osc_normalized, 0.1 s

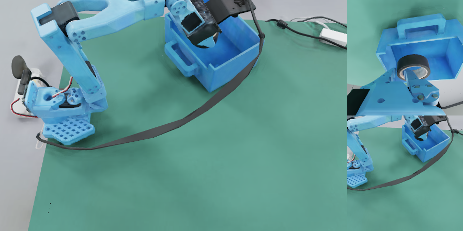R 220 115 111, 43 22 -88, -44 90 1, 9. Camera 167 -305 583, 0 48 -88, 100 1 0

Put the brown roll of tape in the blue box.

[-0.017, 0.057, -0.014, 0.001, -0.002, 0.068, 1.00]
